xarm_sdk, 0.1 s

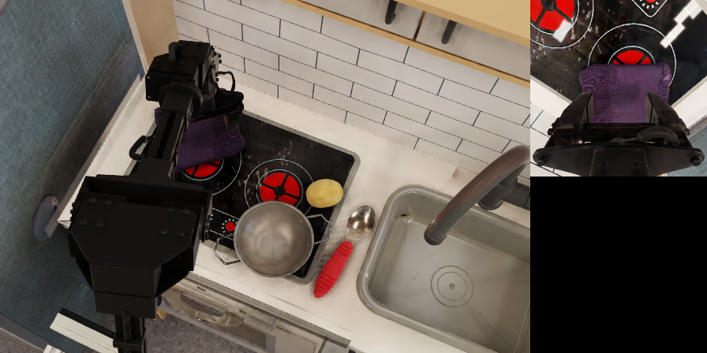R 358 121 55, 1 1 -100, -67 74 0, 55. Camera 29 -121 847, 35 17 -92, 43 -90 0
arm.set_servo_cartesian([358.0, 121.1, 55.4, -179.9, 0.8, -137.7])
arm.set_gripper_position(841)

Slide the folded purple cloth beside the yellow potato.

arm.set_servo_cartesian([360.8, 128.7, 49.4, -179.7, 0.3, -136.2])
arm.set_gripper_position(847)
